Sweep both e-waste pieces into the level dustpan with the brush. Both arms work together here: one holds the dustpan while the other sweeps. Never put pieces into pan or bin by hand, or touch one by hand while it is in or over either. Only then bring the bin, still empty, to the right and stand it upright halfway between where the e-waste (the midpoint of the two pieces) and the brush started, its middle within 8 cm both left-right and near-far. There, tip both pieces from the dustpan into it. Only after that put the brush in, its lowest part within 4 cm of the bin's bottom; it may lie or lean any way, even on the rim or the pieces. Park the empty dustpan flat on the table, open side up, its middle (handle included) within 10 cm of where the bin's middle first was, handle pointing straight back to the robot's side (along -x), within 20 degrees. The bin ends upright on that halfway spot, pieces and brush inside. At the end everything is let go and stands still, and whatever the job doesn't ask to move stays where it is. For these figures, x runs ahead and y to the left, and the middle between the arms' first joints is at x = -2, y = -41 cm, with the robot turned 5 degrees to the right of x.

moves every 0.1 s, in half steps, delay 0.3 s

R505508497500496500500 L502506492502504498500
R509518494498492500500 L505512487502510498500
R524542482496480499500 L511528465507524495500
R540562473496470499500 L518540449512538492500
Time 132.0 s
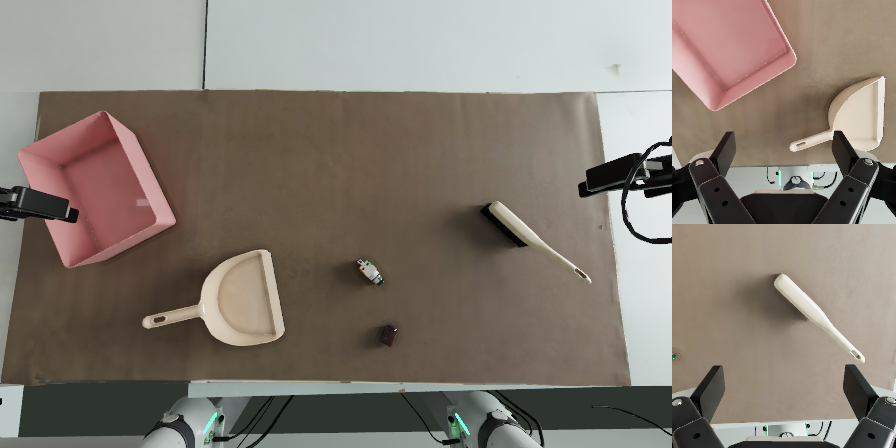C583 R601602271504600495600496496088e600555158 L389611267499600491600501494088e394555155

R559592459496458499491 L528558418517554487493
R574610443494448499491 L537568393520564481493
R581622428494442499486 L540576377522572480489
R583626420494438499494 L540582369525574478500
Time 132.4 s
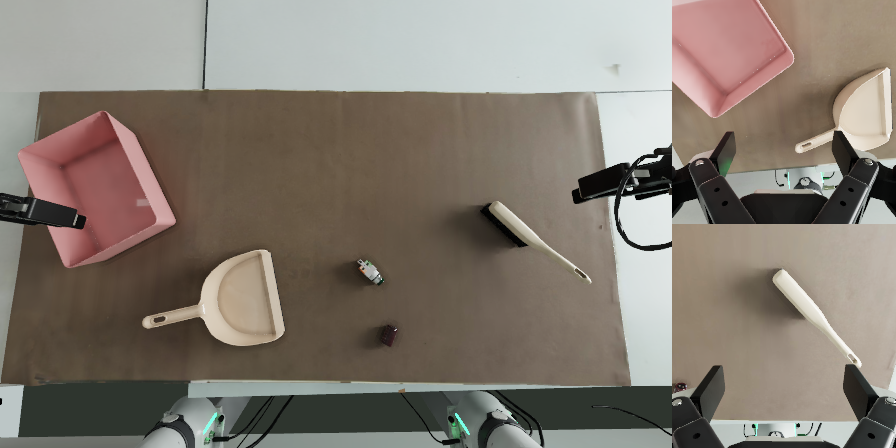C583 R603607270504600492600496502088e600555158 L389614266499600491599500486088e395555153

R581626418494436499489 L540584369527576479492
R579626418496436499494 L543586372527576477500
R570620424496440499489 L545584374527576477492
R565616429496444499494 L546584379527576477500
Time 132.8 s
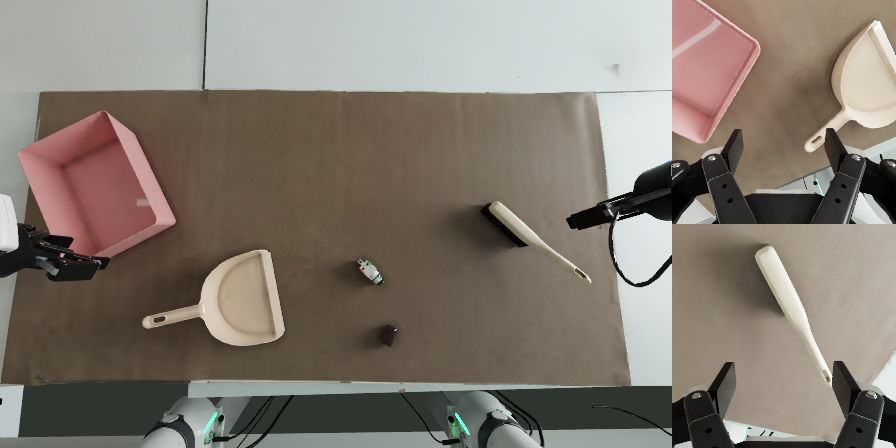C583 R616628263506599488594498533074e602554153 L394626251506600498585494448076e395554133

R550604441498454498494 L547584385527572477492
R540592451500464498500 L548586391527570477495
R527574465502474498500 L545586405525562478494
R519560473502482498500 L543586417524556480500
